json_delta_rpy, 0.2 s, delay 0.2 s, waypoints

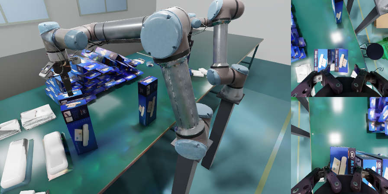R 588 -604 361, 6 0 -100, 100 -5 6, 73. L 555 626 436, -1 0 -100, -95 33 0, 87. Camera -199 900 874, 55 -63 -56, -75 -66 0

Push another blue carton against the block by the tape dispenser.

{"right": {"position": {"x": 22.8, "y": -49.3, "z": -18.7}, "rotation": {"roll": 0.0, "pitch": -0.1, "yaw": 0.0}}, "left": {"position": {"x": -0.4, "y": -0.3, "z": 0.7}, "rotation": {"roll": 0.1, "pitch": -0.2, "yaw": 0.1}, "grip": 1.00}}
